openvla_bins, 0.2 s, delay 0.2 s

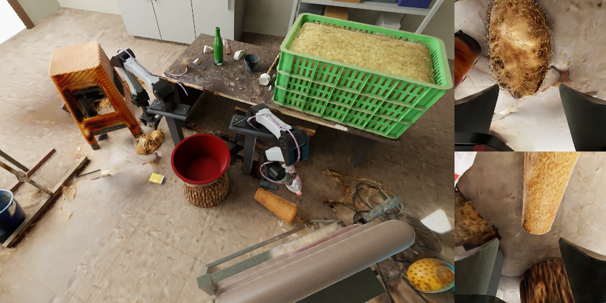R 237 177 1262, 30 69 66, -45 71 -54, 87. L -526 -176 1538, 6 51 86, 87 38 -30, 87. Camera 1318, -1 -57 -82

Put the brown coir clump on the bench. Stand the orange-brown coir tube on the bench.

125 132 134 124 131 130 255 128 128 128 128 128 128 255
